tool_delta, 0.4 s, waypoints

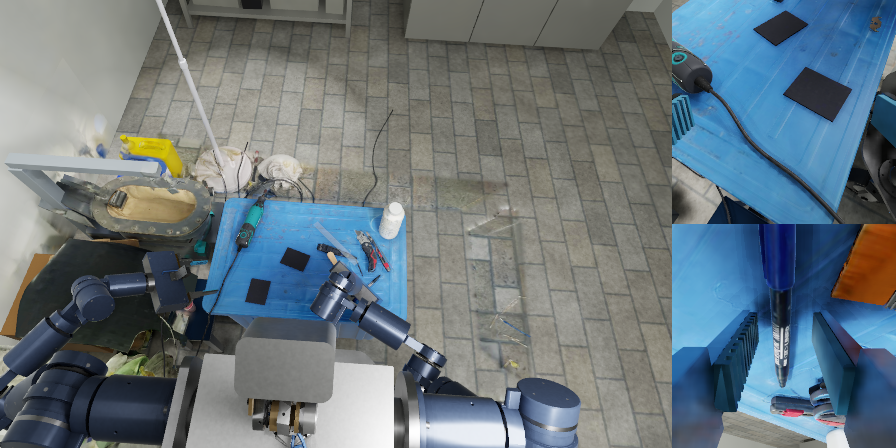R 115 1235 409, 27 93 24, -69 1 72, 28. L -344 1116 402, 72 61 33, 41 0 -91, 92. Camera 1256, 2 89 46, 100 -2 0

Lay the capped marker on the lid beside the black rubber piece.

R502500507501500500501 L501502501500500500501
